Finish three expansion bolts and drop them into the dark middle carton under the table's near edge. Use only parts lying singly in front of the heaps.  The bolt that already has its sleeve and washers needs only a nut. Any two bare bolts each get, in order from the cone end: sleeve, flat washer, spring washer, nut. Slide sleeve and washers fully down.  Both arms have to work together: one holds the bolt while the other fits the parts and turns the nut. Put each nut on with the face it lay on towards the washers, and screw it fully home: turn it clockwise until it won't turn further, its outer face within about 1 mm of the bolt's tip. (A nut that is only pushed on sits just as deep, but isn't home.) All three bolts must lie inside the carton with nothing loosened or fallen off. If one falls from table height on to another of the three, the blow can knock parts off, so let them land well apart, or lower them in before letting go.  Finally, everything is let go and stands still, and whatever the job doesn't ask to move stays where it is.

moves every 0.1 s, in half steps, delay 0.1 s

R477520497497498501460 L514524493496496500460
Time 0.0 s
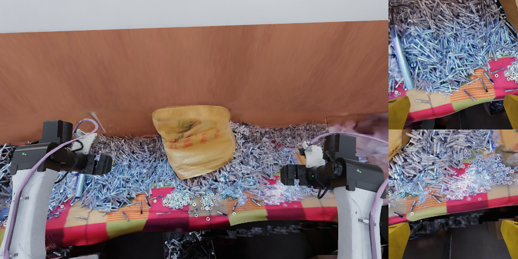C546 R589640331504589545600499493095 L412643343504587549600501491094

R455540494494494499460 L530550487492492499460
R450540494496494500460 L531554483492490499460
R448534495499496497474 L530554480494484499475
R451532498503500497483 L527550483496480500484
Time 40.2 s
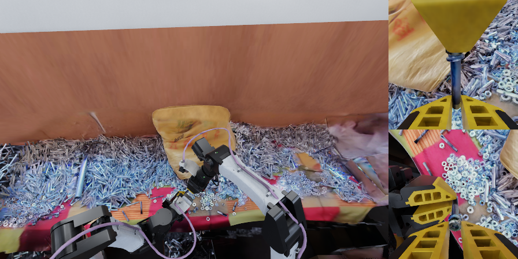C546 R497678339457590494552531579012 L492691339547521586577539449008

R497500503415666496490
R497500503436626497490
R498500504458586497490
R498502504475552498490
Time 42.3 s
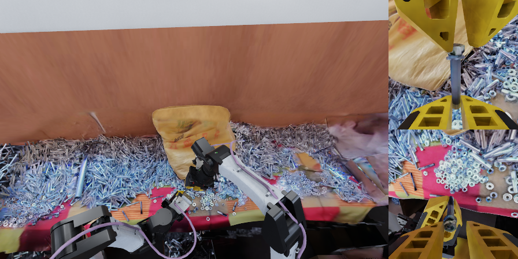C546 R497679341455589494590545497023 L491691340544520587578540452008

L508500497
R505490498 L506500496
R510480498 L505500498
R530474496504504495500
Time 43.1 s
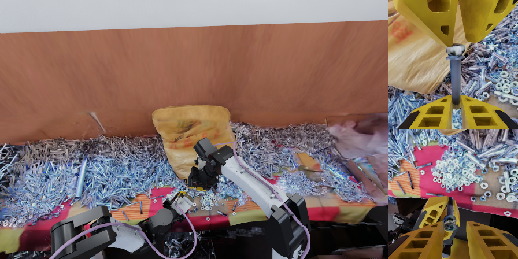C546 R502678339458591497591542500023 L493690338548520585576539448008

R582498500519526480500 L490530467489500511493
R574516499519526480500 L493546445485502515493
R563522494515524485500 L492546449484502517493
R558514503518524488500 L490554441481502520493
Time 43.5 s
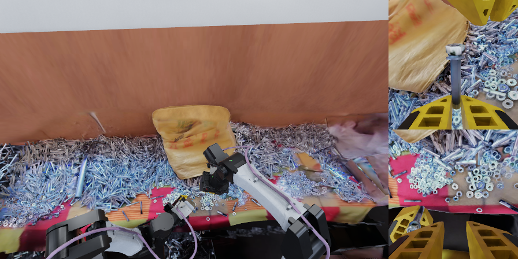C546 R514680337470595507595530494023 L496690333552523583574538444008

R550510510522522490500 L486562437480502522493
R554518506522524490500 L484570426476502525493
R543508507518520493500 L483562443482500523493
R542506509518520493500 L477564447481498524493
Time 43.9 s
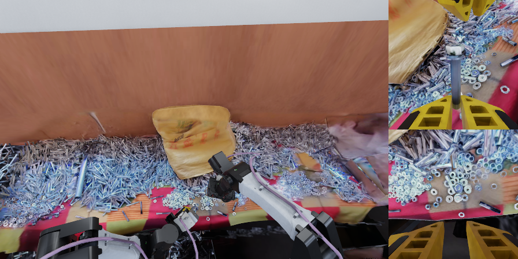C546 R522686336478597515597523489023 L499695322556532577567537436008

R540506513520520493500 L479564443481498524493
R550516506521522492500 L482562429478502525493
R541510505518520493500 L485550444484500522493
R540508508518520493500 L485548448484498522493
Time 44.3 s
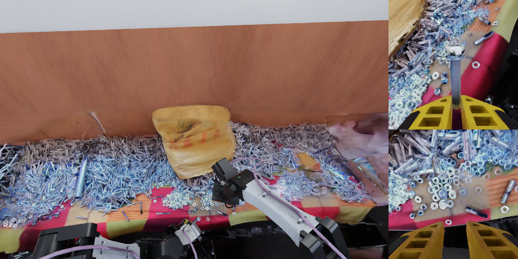C546 R528690335485597521597518484023 L499702311556544570560536429008

R539508510520520493500 L487550444484498522493
R547516507521522492500 L490556433482502523493
R541508507518518494500 L484550452487500520493
R539506510520520493500 L481566459485500526493
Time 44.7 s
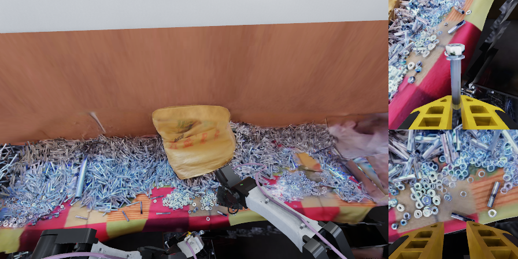C546 R534695334492596526597514480023 L501706300558553562555532423008

R541508511523520492500 L481580457483502530493
R541512507521520492500 L487580453481506529493
R543516505519522491500 L488590456478510530493
R542514509522522490500 L487598464475512528493
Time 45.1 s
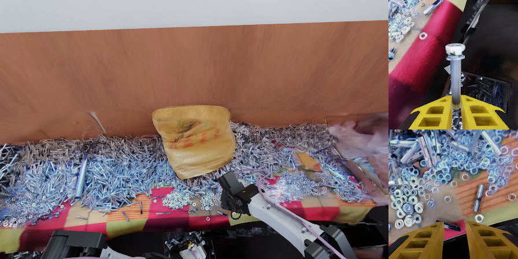C546 R539699333499595532597509476023 L502714293555563555549530418008

R537510509521522492500 L487590475477510527493
R530508511521522492500 L486596481477512527493
R522506514523520492500 L493594491477512523493
R519504512522520494500 L494590498478512521493
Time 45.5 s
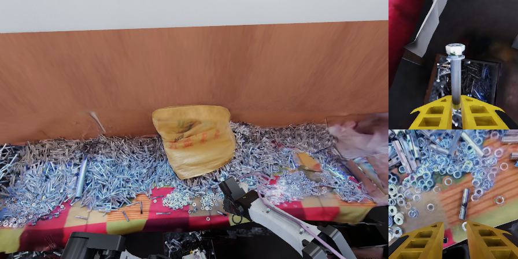C546 R544703333507593537595505470023 L502727288550574544540525412008

R516508509520518493500 L493596497477514523493
R509510508518518493500 L496596494475518522493
R508510508517518492500 L497590492478516521493
R508512506515518491500 L491594492478518521493
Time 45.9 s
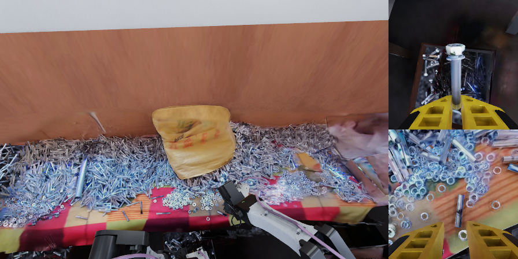C546 R545705333512590542594504465023 L503740288545583532534517408008

R511514505515518491500 L489598491477520523493
R512512503514516493500 L488592493478518521493
R512508503513514495500 L483596493480516522493
R512506503513514495500 L481598490480516522493
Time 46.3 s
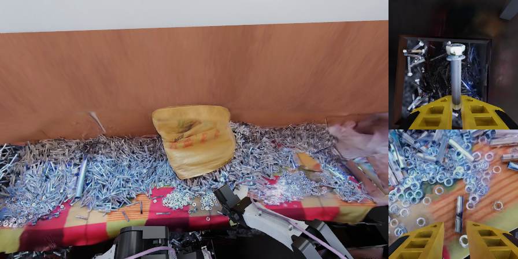C546 R545708334518587545592501461023 L505753288541589519527509404008

R509504504511512496500 L477592488483514519493
R508506501509512495500 L470598489488512519493
R508506501509512495500 L467600490488510517493
R509504499509510495500 L470588494491508516493
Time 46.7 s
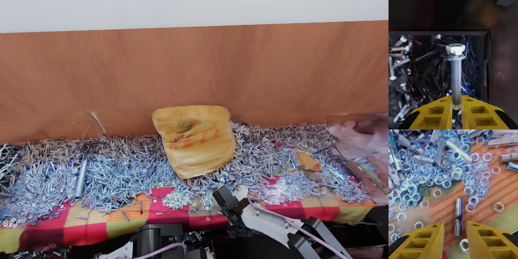C546 R546709334521586547591500459023 L506765287538592511521503402008

R509502499509510495500 L467586495494504515493
R509502499508510497500 L467578497497504512493
R510504498508510497500 L467578495498502510493
R510502498508508497500 L461564494497502512493
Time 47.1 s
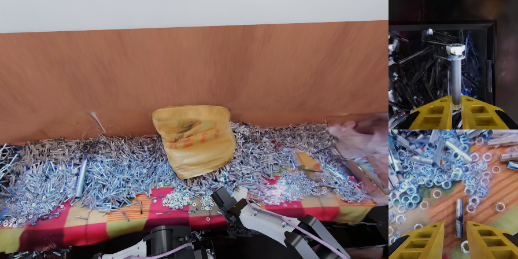C546 R545710334522585548591500457023 L507776287537593508519501402008

R510502498506508496500 L460556496497502512493
R510500498506508496500 L467548497498502510493
R510500498506508496500 L466550498498500510493
R509498499505508498500 L458550497499500513493
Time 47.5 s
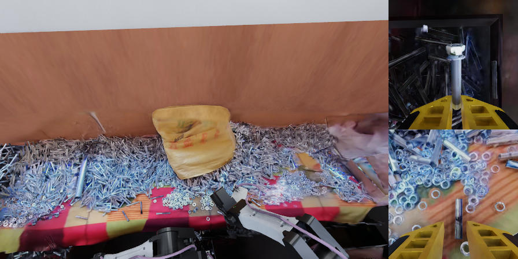C546 R546711334524584548590500457023 L508781287538592508518501402008

R507500499505506498500 L454548496498500514493
R507500499503504499500 L454540496498500514493
R503502497 L456540496498500514493
R500500500 L456540496498500514493
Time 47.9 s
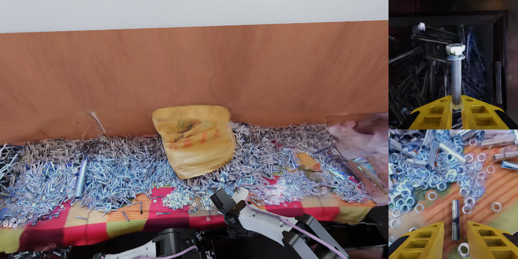C546 R547711334526583549589500454023 L508784287538592508518501402008

R499500502503500499500 L454544496498500514493
L452540495497500516493
L450534496497500516493
L452530495497500516493
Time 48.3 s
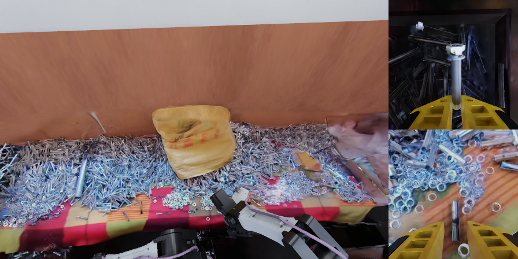C546 R547710334526582550589500454023 L508786287538592508518501402008

L450528494497500516493
L450528496497500516493
L450530496497500516493
L452526495498500514493
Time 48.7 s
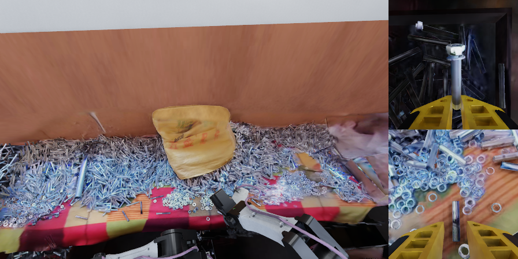C546 R547710334526582551589500454023 L508787287538592508518501402008

L460520496499500513493
L477510497499500508493
L492504499
hold
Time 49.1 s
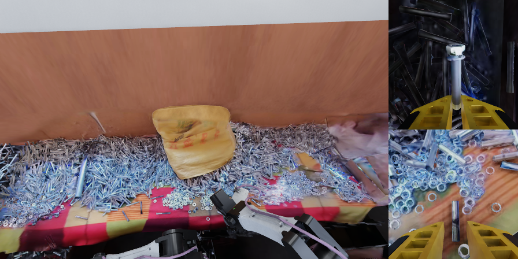C546 R547711334526582550589500454023 L502790287532595507518501402008

hold
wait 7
L502498501500500500514
L502498501500500500514
L502498501500500500512
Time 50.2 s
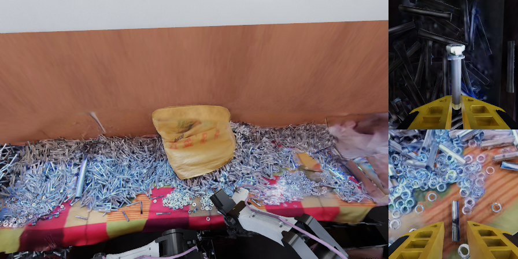C546 R547711334526582550589500454023 L502790287532595507518501402014

hold
hold
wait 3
L502482501
L502464501
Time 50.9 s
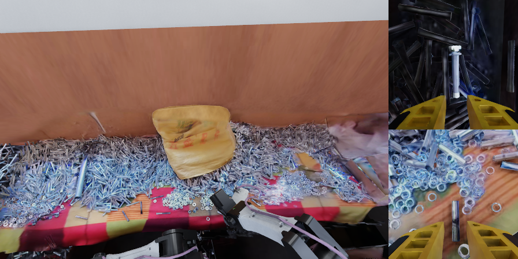C546 R547711334526582550589500454023 L502790287531595507518501402021

L504422502
L512380503
L520352504501500494500
L520344504502500494500
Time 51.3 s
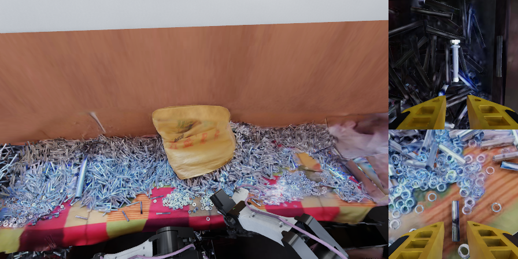C546 R547711334526582550589500454023 L500779286530595506518501402021

L508348501
L493356497
L476366496497496507500
L467372497495494511500
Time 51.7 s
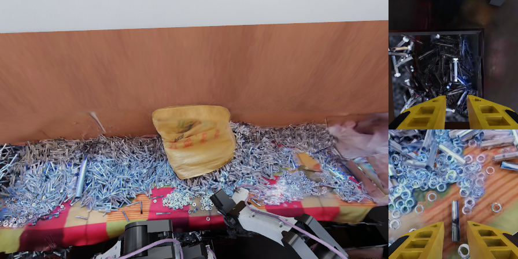C546 R547711334526582550589500454023 L506753288536593508518501402021

L444390500492480514500
L426406505488468517500
L407422508486456518500
L400430509485448520500
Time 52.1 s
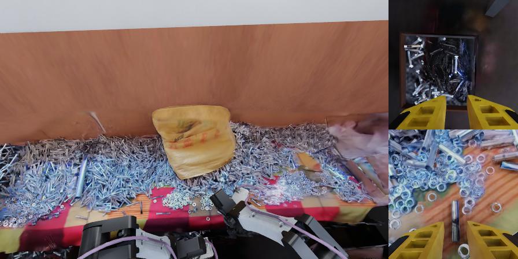C546 R547711334526582550589500454023 L501733289535593508527498404021

L399430511483444519500
L403428513484442517500
L400428514484440517500
L399430511484442517500
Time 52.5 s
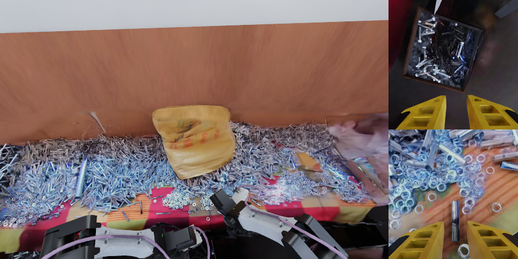C546 R547711334526582550589500454023 L489720291528596509551493414021

L403440519484444517500
L408446526484446517500
L434462522488458512500
L441472527489462511500
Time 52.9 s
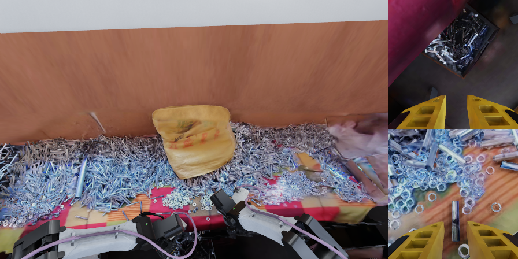C546 R547711334526582550589500454023 L476711296519598509573492432021

L439478537490464509500
L443478541491466505500
L445476546492466503500
L447476547492468503500
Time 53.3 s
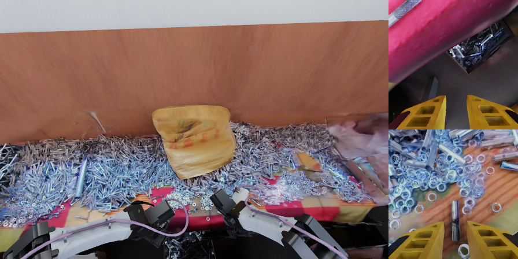C546 R547711334526582550589500454023 L465709303512599508586493450021

L452476545492472503500
L450478546492472503500
L448482545489472504500
L450486542489474504500
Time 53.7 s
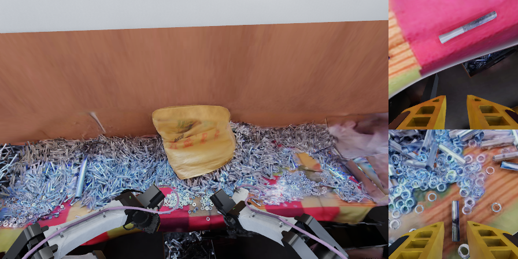C546 R547711334526582550589500454023 L457707312510599507595493468021

L449488543489472506500
L450488542489470504500
L456490538489474504500
L465502531489470504500
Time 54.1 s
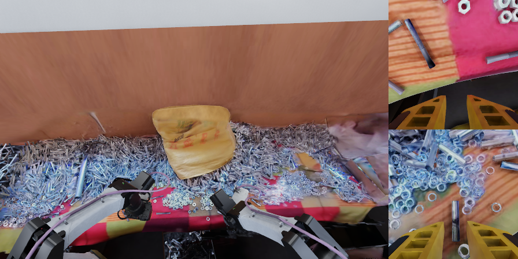C546 R547711334526582550589500454023 L448706320506600503599494487021

L473512521489468506500
L484514513491472505500
L491516507492472503500
L498514506497474503500
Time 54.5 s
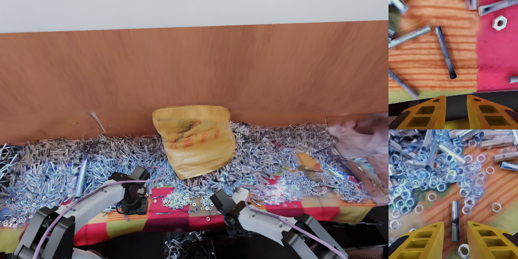C546 R547711334526582550589500454023 L443708323503600498600497502021

L502518505497474503500
L502518505497476503500
L501518503497478503500
L500518500497480503500
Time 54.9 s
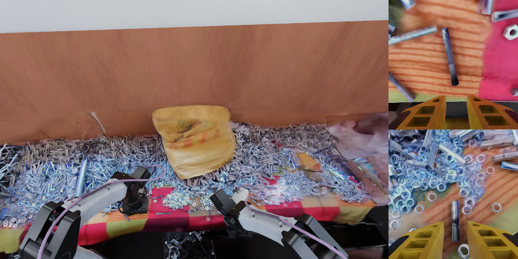C546 R547711334526582550589500454023 L443711324502600496599498513021

L501520498497480503500
L500518496497482503500
L498514495497488503500
L499508493497492503500
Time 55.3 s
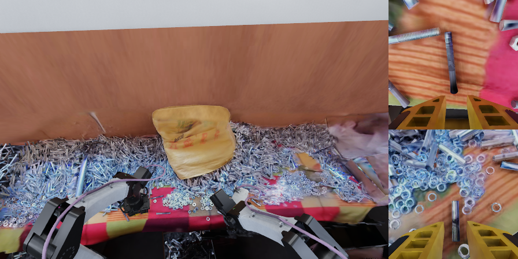C546 R547711334526582550589500454023 L443713325502600495598499520021

L499506493
L497506492
L497504492
L499504493
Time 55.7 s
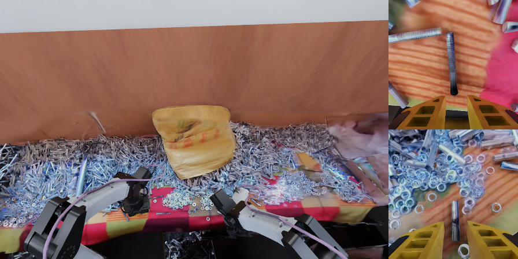C546 R547711334526582550589500454023 L443713324502600495597499523021

L498504495
L498502495
L497502497
hold
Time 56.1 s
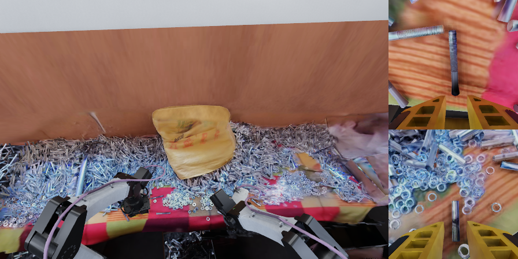C546 R547711334526582550589500454023 L443714324502600494597500524021

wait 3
R502506501500500500495 L498504499
R502512501500500500495 L498508499
R504514502 L500510500
R503514503 L501510503
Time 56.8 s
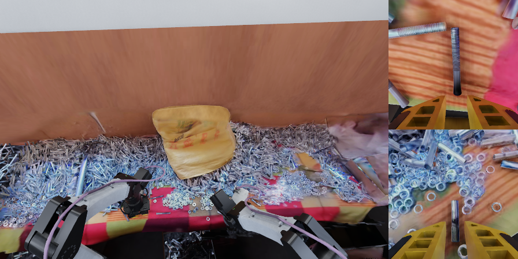C546 R547712334527582550589499454019 L443714323501600493597501524021

R500514504 L501508507
R500510504 L501506507
R500506504 L501506507
R500500504 L502506505
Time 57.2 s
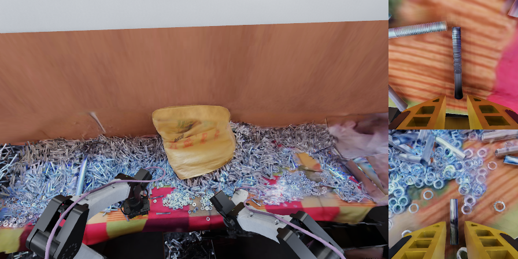C546 R547714334527582550589499454019 L443716323501600493597501524021

L502508505
L502506505
L502506505
L501506507
L501506507
L501506507
L502506505
L502506505
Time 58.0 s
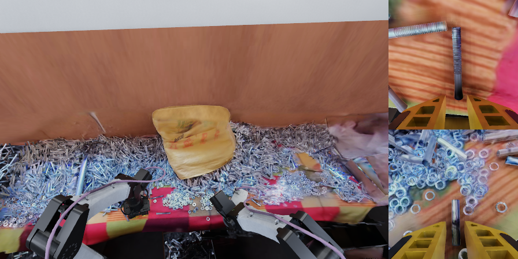C546 R547714334526582551589500454019 L443716323501600493597501524021

L502506505
L502506505
L501506507
L502506505
L502506505
L502506505
L501502507
L501496507
L503496508
L503496508
L503498508
L501498507
L501500507
L503500508
L503502508
L501504507
L501504507
L501504507
L503504508
L503504508
L501504507
L501504507
L501504507
L501504507
L501504507
L502504505
L502504505
L502504505
L501504507
L501496507
L501490507
L503490508
L503490508
L502490505
L502490505
L502490505
L502490505
L501492503
L499494497
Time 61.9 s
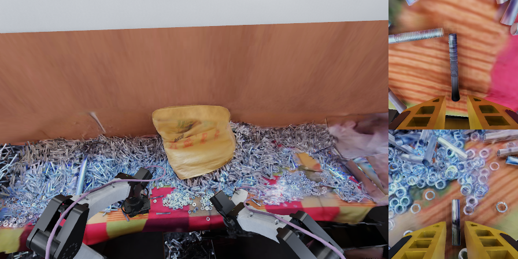C546 R547714334526582551589500454019 L443715325501600494597500524021

L498496495
L498498495
L499498497
hold
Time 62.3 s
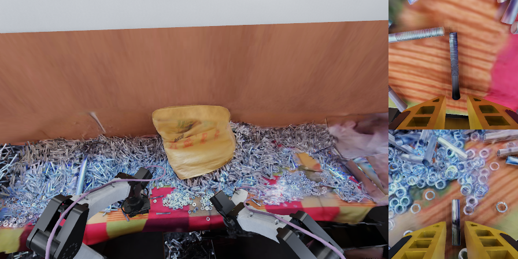C546 R547714334526582551589500454019 L443715324501600494597501524021

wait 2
L502500501
L502502501
L500504500
L500506500
L500506500
L500508500
L500508500
L500510500
L500510500
L501510498
L501512498
L499512497
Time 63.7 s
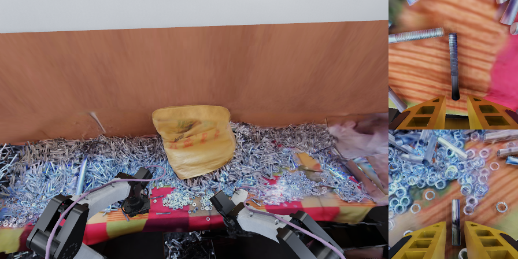C546 R547714334526582551589500454019 L443715324501600494597500524021

L499510497
L499508497
L501506498
L501504498
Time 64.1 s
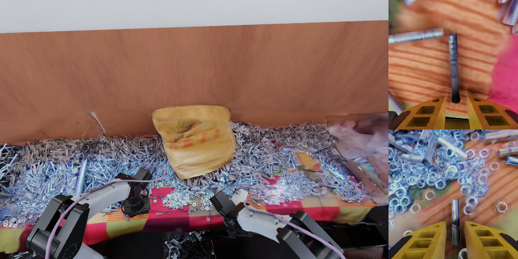C546 R547714334526582551589500454019 L443716324501600495597500524021

L499504497
L499504497
L499504497
L499504497
L499504497
hold
L499504497
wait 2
L499504497
L500506496
R500500500500500500481 L500506496500500500479
R500500500500500500481 L500506496500500500479
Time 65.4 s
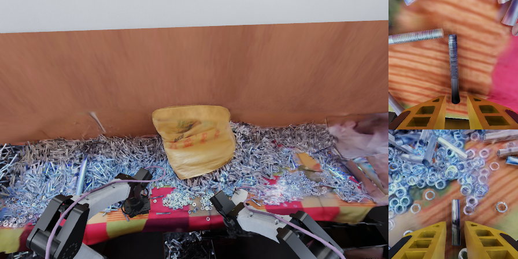C546 R547714334526582551589500454013 L443716325502600495597499524014

R500500500500500500492 L494506493497500501493
R500500500500500500492 L494506493497500501493
R500500500500500500492 L494506493497500501493
L497506492
L497506492
L497506492
L497506492
L497506492
L497506492
L497506492
L497506492
L497506492
L497504492
L497506492
L497506492
L497506492
R500498500 L497500492
R500494500 L497494492
R500480500497498501493 L499478493503506503493
R500466500 L501462494507510505493
R500446500495486502493 L505452498518520510493
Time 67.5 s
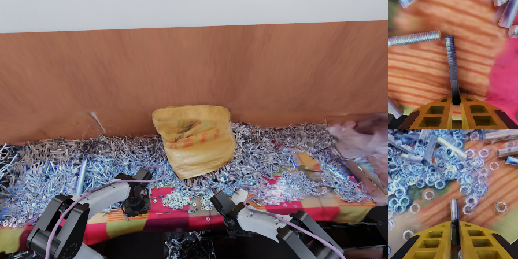C546 R547713334527583550589499454008 L443716325502600495597499523007

R496428500493476501493 L511442505529528513493
R496424498489464500493 L516438513540534513493
R495426496486456498493 L513442516544536514493
R495434491481450498493 L510448517543536516493
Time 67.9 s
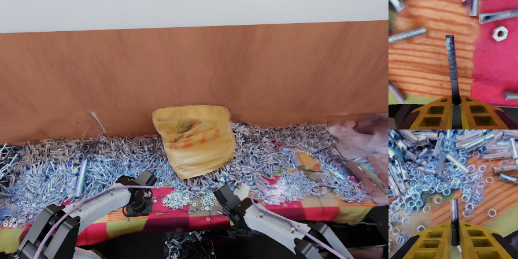C546 R547704335520584550592500462008 L446710324497600507600503509007

R494436489479448498493 L510448522545536517493
R491436490479446498492 L515448526548536516493
R490434487479444498492 L519446528550538515493
R485438485479444498492 L528452532551538513493
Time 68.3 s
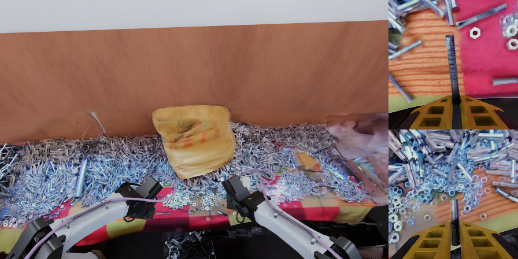C546 R547694336510588546598498482008 L449705324492596525599511490007

R480440485480444500492 L534456536551536513493
R466450483480444500492 L542460540552536511493
R456458486480444500492 L547458542554536510493
R445468485480446500493 L550456541555536508493
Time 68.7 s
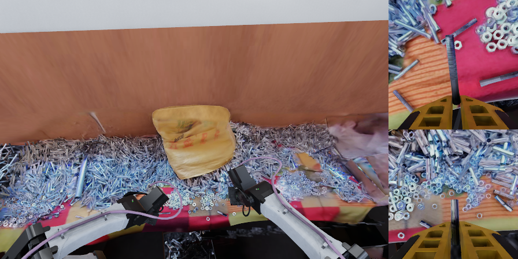C546 R544685336500592540600498505008 L454703325491590544593523472007

R441478486478446499492 L554452543556536507493
R439480485478446501493 L557448544556536507493
R435478485480446502492 L559446545557536505493
R435476485480446502492 L562444544557536505493
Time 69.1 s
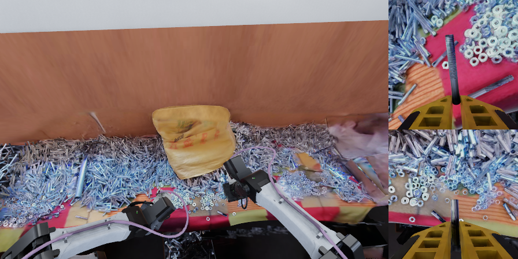C546 R537681337493595531596498527008 L460703328496579561583537458007

R434476482480446502492 L563446542555536504493
R436474481480446502492 L565444541555536504493
R437476480480446502492 L568444540555536504493
R438476478480446502492 L569444538555538504493
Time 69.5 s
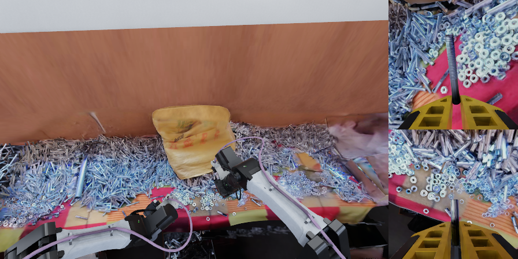C546 R528677338486597521588502548008 L468701331506565576570551451007

R439478476479446504492 L571440537556538502493
R445486472477446503492 L574436536555538499493
R452492469477446503492 L576430535555540498493
R459500463475446502492 L578426531556540496493
